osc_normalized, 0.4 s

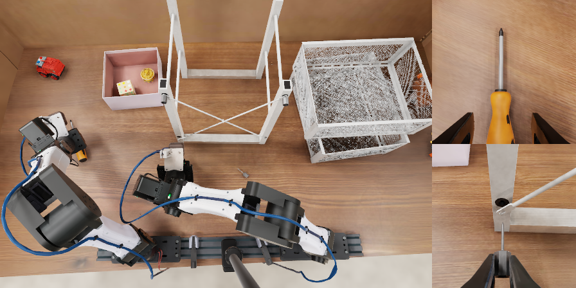R 274 157 71, 84 -2 -54, -2 -100 1, 13. L 342 507 55, 53 24 -81, 42 -91 0, 44. Camera 19 47 893, 33 -1 -94, -2 -100 0

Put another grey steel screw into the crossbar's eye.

[0.036, 0.001, 0.003, 0.000, 0.000, 0.000, 1.00, 0.000, 0.000, 0.000, 0.000, 0.000, 0.000, 0.07]
